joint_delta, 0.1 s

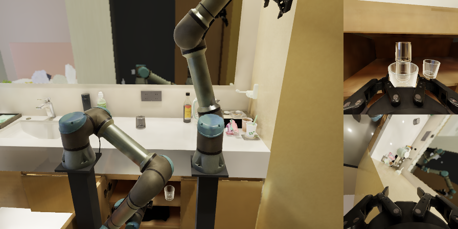R joints -10 -106 58 -42 -45 -40, 276 -603 1254, 70 -11 -71, 63 55 54, 88. L joints -20 31 95 -159 -19 33, 327 67 80, 98 -8 -17, -8 -100 -1, 71. Camera -884 -186 1156, 94 5 -35, 5 -100 0

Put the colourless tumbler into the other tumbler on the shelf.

L507497500489506513479
